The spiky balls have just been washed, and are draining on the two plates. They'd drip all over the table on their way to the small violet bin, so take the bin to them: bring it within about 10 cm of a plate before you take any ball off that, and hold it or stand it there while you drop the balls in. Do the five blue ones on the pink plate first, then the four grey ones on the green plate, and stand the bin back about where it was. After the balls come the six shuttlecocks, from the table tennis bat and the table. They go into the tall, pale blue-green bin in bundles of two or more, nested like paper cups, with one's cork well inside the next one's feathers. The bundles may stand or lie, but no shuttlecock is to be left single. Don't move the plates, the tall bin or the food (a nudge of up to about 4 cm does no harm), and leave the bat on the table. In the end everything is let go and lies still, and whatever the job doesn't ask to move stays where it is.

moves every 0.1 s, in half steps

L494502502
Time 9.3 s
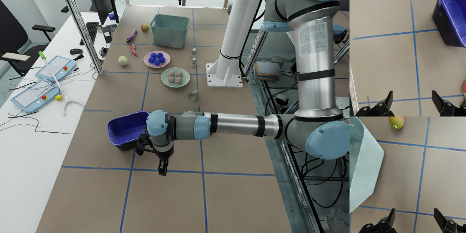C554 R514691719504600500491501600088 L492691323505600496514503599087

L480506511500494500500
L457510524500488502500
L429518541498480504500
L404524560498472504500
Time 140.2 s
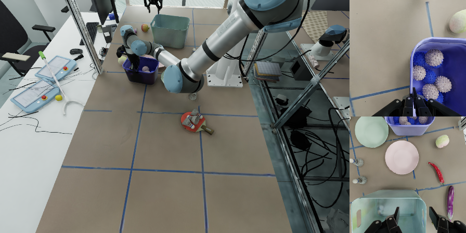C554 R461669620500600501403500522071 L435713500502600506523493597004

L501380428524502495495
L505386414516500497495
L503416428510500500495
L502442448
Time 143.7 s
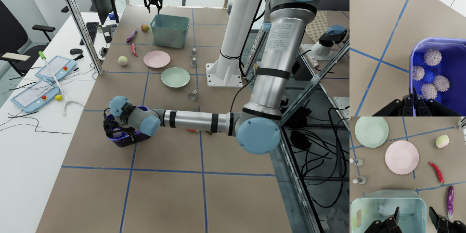C554 R461669620500600501403500522071 L446706366495599515464484592004

L506500492
L502500496
hold
hold
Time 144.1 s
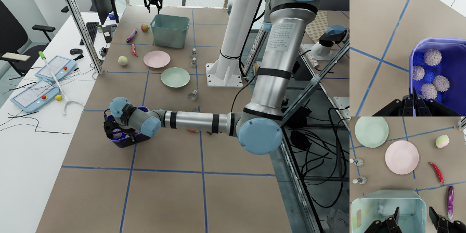C554 R461669620500600501403500522071 L446706365495599515464484592004

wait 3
L498512502
L498524502
L500534502
L500542504
L500546504
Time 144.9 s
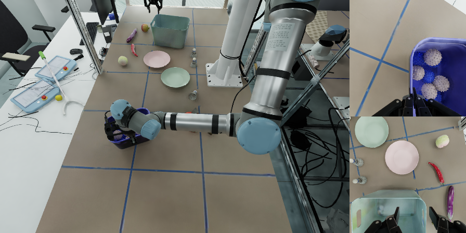C554 R461669620500600501403500522071 L446710365495599515464484592004

L500550504
L500548504
L500538504
L498526504
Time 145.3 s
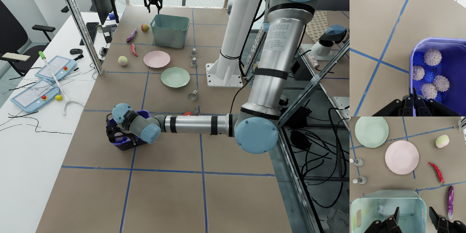C554 R461669620500600501403500522071 L446715365495599515464484592004

L498516502498500500540
L498510502498500500540
L500506502500500500540
L500506504500500500540
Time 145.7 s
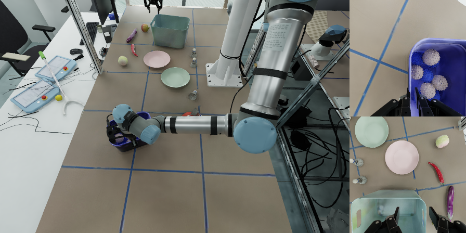C554 R461669620500600501403500522071 L446716365494599515464484592022

L504470500500500500540
L506432496500500500540
L534398503500500500526
L564374510500498500526
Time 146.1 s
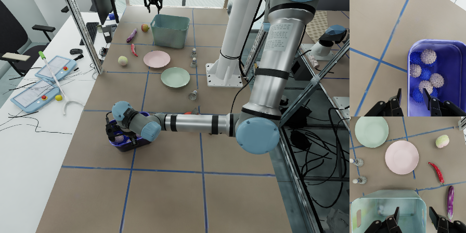C554 R461669620500600501403500522071 L447710365494599515464484592059

L599370524500498500517
L623372537
L603404532
L601414534
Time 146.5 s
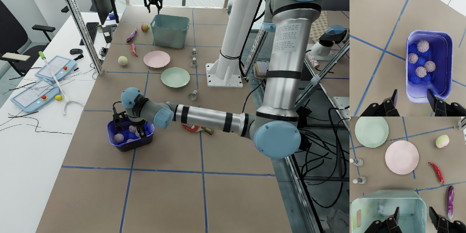C554 R461669620500600501403500522071 L459696369494599515464484592069

L599420532
L577440525
L555458516
L532474509
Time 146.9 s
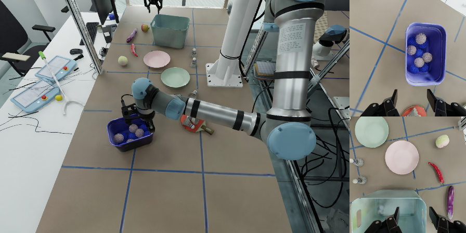C554 R461669620500600501403500522071 L468688372494599515464484592069

L516486503
L508492502
L504496500
L504498500
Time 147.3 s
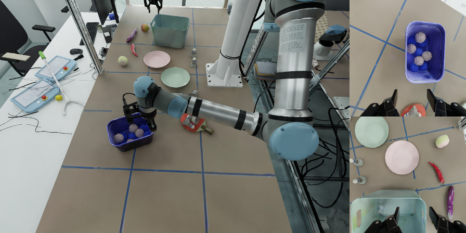C554 R461669620500600501403500522071 L470687373494599515464484592069

hold
hold
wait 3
L502508500498502500500
L514530503494508500500
